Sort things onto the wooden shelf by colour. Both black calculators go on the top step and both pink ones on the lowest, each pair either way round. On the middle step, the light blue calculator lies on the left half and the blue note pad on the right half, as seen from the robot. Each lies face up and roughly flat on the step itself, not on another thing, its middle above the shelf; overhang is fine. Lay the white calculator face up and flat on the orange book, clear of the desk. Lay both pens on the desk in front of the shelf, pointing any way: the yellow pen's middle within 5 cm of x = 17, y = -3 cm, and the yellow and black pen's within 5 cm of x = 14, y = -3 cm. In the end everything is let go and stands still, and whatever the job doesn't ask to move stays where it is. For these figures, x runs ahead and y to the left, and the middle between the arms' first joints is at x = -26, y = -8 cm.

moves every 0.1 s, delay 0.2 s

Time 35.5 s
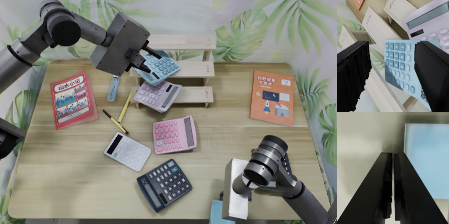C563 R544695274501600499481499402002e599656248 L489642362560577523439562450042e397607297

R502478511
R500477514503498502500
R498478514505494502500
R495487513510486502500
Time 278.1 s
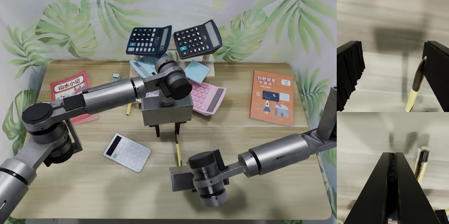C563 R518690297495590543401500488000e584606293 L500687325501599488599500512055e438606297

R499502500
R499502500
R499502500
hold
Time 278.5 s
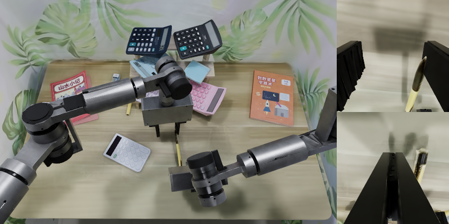C563 R517690297495590543401500488000e584606293 L500687325501599488599500512055e439606297

R499501499
R498502500
R498502500
R498501500
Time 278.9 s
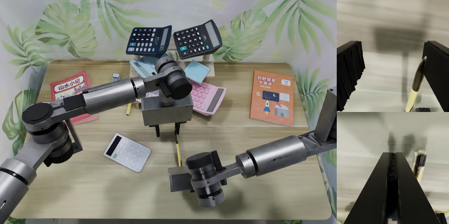C563 R517691297495590543401500488000e583607293 L500687325501599488599500512055e439606297

R498501500
hold
Re503504500
Re503504500
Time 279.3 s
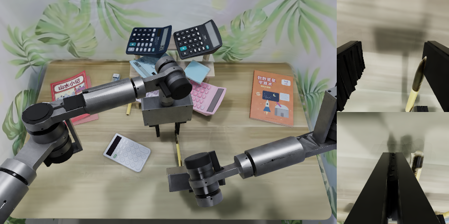C563 R516692297495590543401500488000e583607292 L500687325501599488599500512055e439606297

hold
hold
hold
R498502500
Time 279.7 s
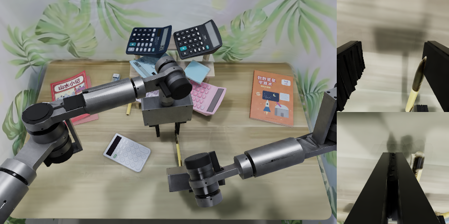C563 R516692297495590543401500488000e583608292 L500687325501599488599500512055e439606297

R495504499
R495503498
R496502498
R496502499
R496502498
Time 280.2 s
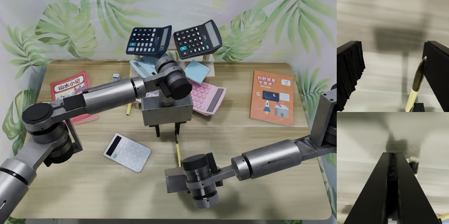C563 R515693297495590543401501488000e582609291 L500687325501599488599500512055e439606297

R497502498
R496502498
R496501499
R496500499
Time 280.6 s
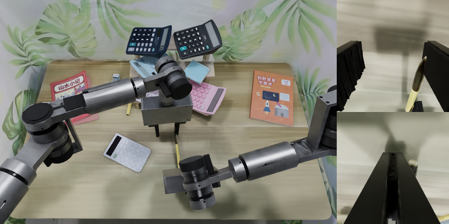C563 R514694297496590543401501488000e580609290 L499687325501599488599501511055e439606297

R496500498
R495500498
R495499498
R495499498
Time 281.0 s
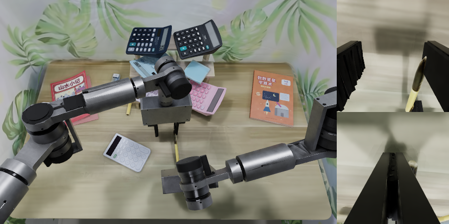C563 R513694297497590544401502489000e579610289 L499688325500599488599501510055e438606297

R495500497e499506497
R495500497e499506497
R495501497
R495501497
